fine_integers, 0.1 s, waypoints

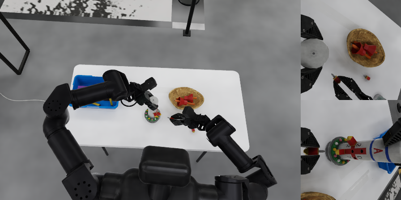R 435 -77 121, 26 65 -72, 93 -37 0, 16. L 485 48 229, 22 -44 -87, -89 -45 -1, 56. Camera -26 35 1298, 44 3 -90, 9 -100 1
43473,-7651,12106,-21323,-14430,-8695,1564,48533,4796,22865,23871,-14788,6321,5602

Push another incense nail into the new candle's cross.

45068,-4541,13761,-20759,-14979,-8718,16,48433,4776,22666,23872,-14814,6278,4338
